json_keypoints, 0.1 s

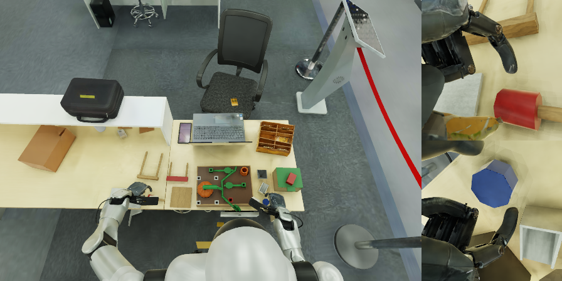R 327 -264 21, 9 19 -98, 98 -18 5, 60, tips 24 98 131, 19 163 137, 2 107 74, -20 110 78, -39 109 74. L 389 401 40, -24 -14 -96, -96 16 22, 49, tips 55 -104 119, 62 -160 129, 28 -105 68, 7 -114 72, -12 -119 68. Camera 79 48 1291, 46 -1 -89, -4 -100 -1
{"right": {"points": [317.0, -286.6, 138.0, 288.1, -256.8, 18.6, 366.5, -271.6, 22.6], "thumb": [24.1, 97.9, 131.2], "index": [18.5, 163.3, 137.5], "middle": [2.0, 107.0, 74.1], "ring": [-19.5, 109.9, 77.7], "little": [-39.4, 108.5, 74.1]}, "left": {"points": [417.7, 417.7, 155.3, 356.0, 406.5, 47.4, 422.2, 395.6, 32.5], "thumb": [55.4, -104.3, 119.4], "index": [61.7, -159.6, 129.2], "middle": [28.4, -105.1, 67.7], "ring": [7.3, -114.3, 71.9], "little": [-12.5, -119.5, 68.1]}}

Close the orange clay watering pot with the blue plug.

{"right": {"points": [317.7, -286.7, 138.3, 291.0, -257.4, 18.9, 364.9, -271.4, 22.8], "middle": [2.0, 107.0, 74.0], "ring": [-19.5, 109.9, 77.6]}, "left": {"points": [418.0, 417.7, 155.5, 354.8, 406.7, 47.9, 423.9, 395.2, 32.4], "thumb": [55.4, -104.5, 119.3], "index": [61.6, -159.1, 129.2]}}
